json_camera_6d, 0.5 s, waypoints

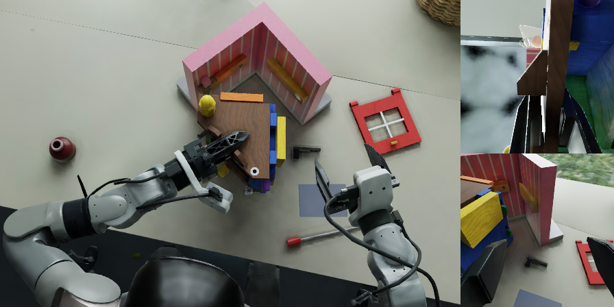R 180 6 790, -28 -82 51, 96 -29 7, 79. L 22 -22 789, 86 -47 18, -3 31 95, 10. Camera 936, 0 -25 -97
{"right": {"position": [0.180, 0.006, 0.790], "rotation": [-0.092, -0.502, -0.860, 0.956, -0.286, 0.066], "gripper": 0.079}, "left": {"position": [0.022, -0.022, 0.789], "rotation": [0.506, 0.824, -0.256, -0.028, 0.312, 0.950], "gripper": 0.010}}

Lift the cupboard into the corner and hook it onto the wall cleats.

{"right": {"position": [0.180, 0.006, 0.790], "rotation": [-0.091, -0.502, -0.860, 0.956, -0.286, 0.066], "gripper": 0.080}, "left": {"position": [0.036, -0.065, 0.775], "rotation": [0.794, 0.584, -0.169, 0.011, 0.264, 0.964], "gripper": 0.000}}
